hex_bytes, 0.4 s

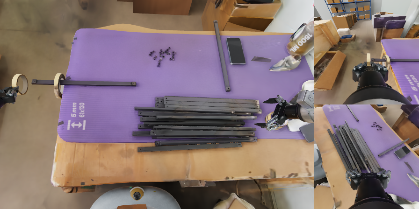R 485 724 290, -29 91 30, 46 -14 88, 102. L -506 747 375, -7 64 76, 100 6 5, 17. Camera 863, 8 91 40, 100 -9 0

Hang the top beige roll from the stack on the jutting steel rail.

56992E76585A6FB8DF00077080CA7482E81880EDF9
